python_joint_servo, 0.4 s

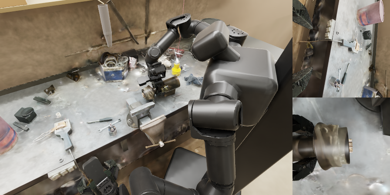R joints -98 -38 116 -105 -140 61 -64, 364 -208 54, 12 -27 -95, 70 -66 28, 49. L joints 18 21 45 -131 -3 54 -69, 378 443 137, 75 -31 -59, -38 -93 1, 95. Camera 56 591 826, 31 -65 -70, -90 -43 -1
right.servo_j([-1.712, -0.655, 2.021, -1.834, -2.452, 1.067, -1.121])
right.gripper.move(0.049)
left.servo_j([0.312, 0.369, 0.788, -2.284, -0.058, 0.950, -1.205])
left.gripper.move(0.095)

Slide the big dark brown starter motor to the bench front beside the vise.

right.servo_j([-1.694, -0.702, 2.035, -1.923, -2.472, 1.042, -1.139])
right.gripper.move(0.008)
